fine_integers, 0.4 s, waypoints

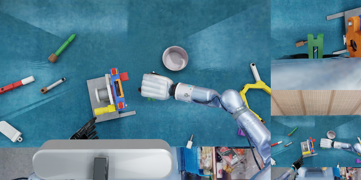R 404 -89 179, 1 6 -100, 2 100 6, 27, tips -16 94 115, -33 112 141, -35 76 91, -47 74 74, -61 70 60. L 286 129 112, 88 -42 19, 22 1 -98, 44, tips 11 91 124, 30 123 148, 31 83 91, 43 84 73, 56 79 58. Camera 235 -33 1152, 16 0 -99, 1 -100 0
40400,-8942,17913,299,31291,910,2705,-1589,9357,11521,-3326,11213,14137,-3467,7625,9088,-4708,7416,7430,-6055,6952,6005,28569,12853,11190,-7690,13737,-15656,4409,1064,9098,12447,3034,12320,14829,3061,8342,9077,4294,8440,7256,5640,7886,5818

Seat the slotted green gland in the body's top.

40403,739,21643,-2564,31596,212,0,-1589,9356,11524,-3326,11209,14136,-3466,7625,9087,-4708,7417,7430,-6055,6952,6005,28578,12846,11193,-7688,13735,-15660,5062,1056,9114,12421,3034,12281,14820,3060,8342,9077,4294,8440,7255,5640,7886,5817
